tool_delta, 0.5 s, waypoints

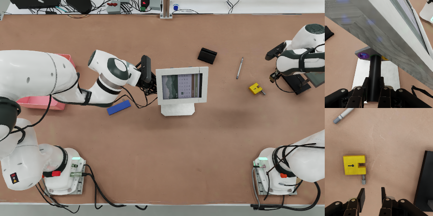R 604 920 518, 9 99 -4, 83 -5 56, 33. L -10 855 432, 73 68 -1, 5 -6 -100, 22. Camera 1036, 0 93 36, 100 0 0

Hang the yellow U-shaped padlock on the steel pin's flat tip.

R477477507506509500499 L502501501500500500478
